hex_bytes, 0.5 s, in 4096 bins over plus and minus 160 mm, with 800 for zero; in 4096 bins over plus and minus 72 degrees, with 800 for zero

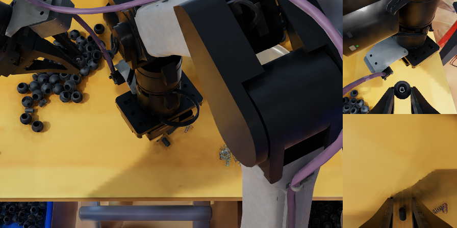R -17 741 401, 0 100 0, 85 0 53, 18. L -129 598 426, 79 62 -6, -7 -1 -100, 16. Camera 755, 0 87 50, 100 0 0

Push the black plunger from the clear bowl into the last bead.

8058047F47FA7FF7FEFFF800800800800800800FFF
